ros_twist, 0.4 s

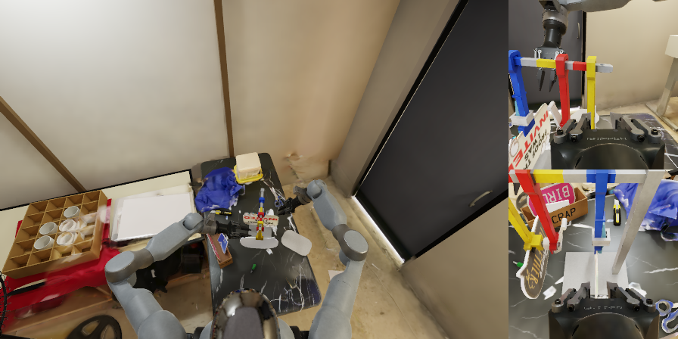R 652 -176 230, 5 57 -82, 100 -8 0, 26. L 498 0 281, 1 -94 -35, -100 -3 5, 31. Camera -47 -12 1398, 66 -1 -75, -1 -100 1

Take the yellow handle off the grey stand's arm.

right_twist: {linear: {x: 0.000, y: 0.000, z: 0.000}, angular: {x: 0.00, y: 0.00, z: 0.00}}
right_gripper: {position: 0.025}
left_twist: {linear: {x: 0.034, y: 0.005, z: 0.060}, angular: {x: -0.20, y: -0.11, z: -0.27}}
left_gripper: {position: 0.032}
